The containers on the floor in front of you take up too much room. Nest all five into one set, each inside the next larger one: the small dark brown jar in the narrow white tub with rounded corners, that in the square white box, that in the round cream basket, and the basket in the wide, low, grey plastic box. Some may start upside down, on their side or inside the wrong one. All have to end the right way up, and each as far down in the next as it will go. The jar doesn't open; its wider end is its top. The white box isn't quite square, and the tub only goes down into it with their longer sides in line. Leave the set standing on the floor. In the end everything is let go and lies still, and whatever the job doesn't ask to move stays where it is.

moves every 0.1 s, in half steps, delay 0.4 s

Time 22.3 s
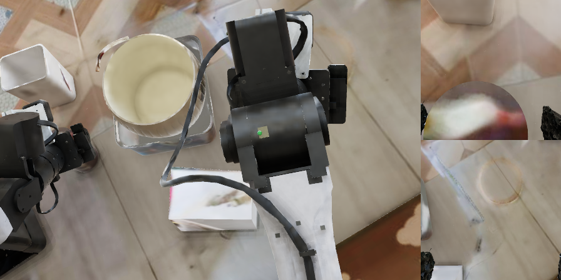C569 R497644313510583555599496489093 L388691316483580557596500529093

R511486473503492504500 L497492494481496494500
R513484473503492504500 L497492492479496493500
R511484473504492502500 L499492490479498493500
R509484477506492503500 L499494488481498494500
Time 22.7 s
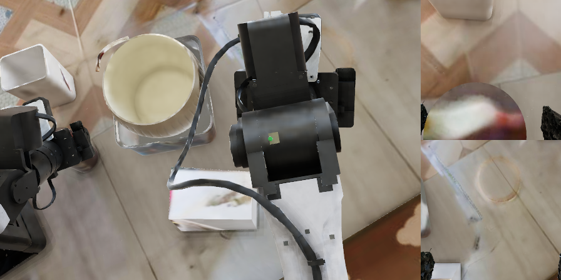C569 R499643311509583555599497489093 L388691316484583553596500529093

R503486478504492502500 L499494488485498494500
R500486482504492502500 L498498486488496497500
R498484486506492503500 L499496490490496497500
R498484486506492503500 L499494492492496499500
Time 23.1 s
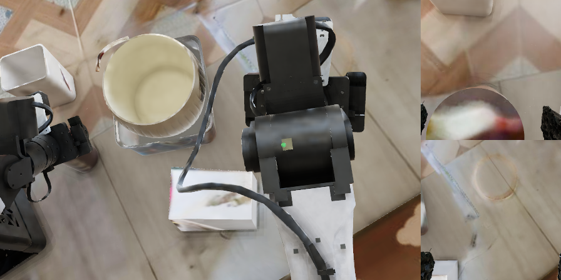C569 R501643309508583555599497489093 L388690317486587547596499529093

R497484488506492503500 L499494494494496499500
R500484486506492503500 L498494496
R499484490506494503500 L499498494
R499490494504496502500 L498498496
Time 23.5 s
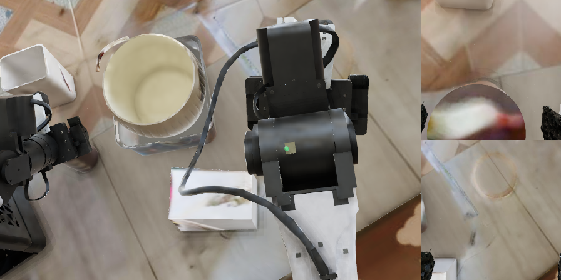C569 R502644309508584554599497490093 L388690316487589544596499529093

R496498500
R498504504
R500504504
R502502504
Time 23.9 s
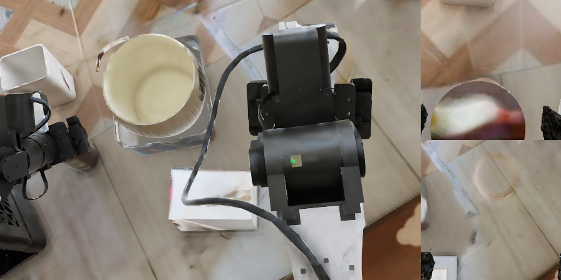C569 R502641307506582556600498492093 L388689315487590542595500530093

R502502504
R502502504
R502502504
R502502504
